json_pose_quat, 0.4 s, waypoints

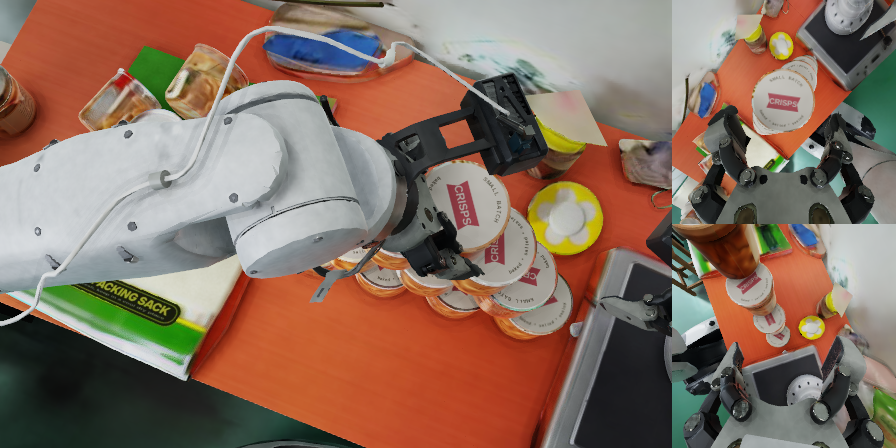R 433 -242 293, 37 60 -71, 85 -52 1, 109. L 428 -51 340, 28 -49 -83, -86 -51 1, 108. Camera 230 9 936, 27 5 -96, 20 -98 0
{"right": {"position": [0.433, -0.242, 0.293], "rotation": [0.185, -0.805, -0.454, -0.335], "gripper": 0.109}, "left": {"position": [0.428, -0.051, 0.340], "rotation": [0.150, 0.832, -0.470, 0.253], "gripper": 0.108}}

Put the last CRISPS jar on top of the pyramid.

{"right": {"position": [0.432, -0.243, 0.293], "rotation": [0.187, -0.803, -0.457, -0.333]}, "left": {"position": [0.432, 0.032, 0.370], "rotation": [0.143, 0.832, -0.471, 0.255], "gripper": 0.109}}
